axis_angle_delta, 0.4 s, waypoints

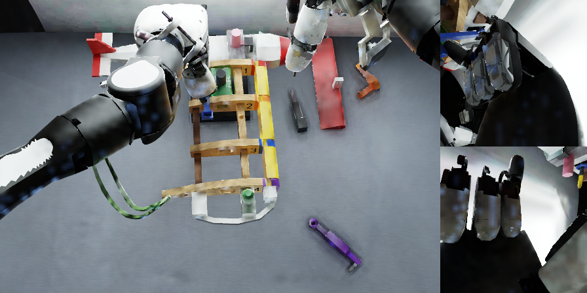R 624 -61 176, -14 60 -79, -97 8 23, 87, tips 34 130 71, 36 17 81, 25 72 4, 40 72 -9, 54 69 -26. L 578 74 136, 6 -70 -71, 100 7 1, 14, tips 31 -88 67, 31 -50 67, 17 -69 6, 31 -69 -8, 46 -70 -20. Camera 169 52 745, 44 0 -90, 0 -100 0

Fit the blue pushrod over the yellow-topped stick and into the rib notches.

right position: 0.0 0.0 0.0; gripper: 9.3; thumb: 0.0 -0.1 0.0; index: 0.0 0.1 0.0
left position: 0.0 0.1 -0.6; rotation: 0.17 -0.98 -0.03 0.4; gripper: 0.0; thumb: 0.0 0.0 0.0
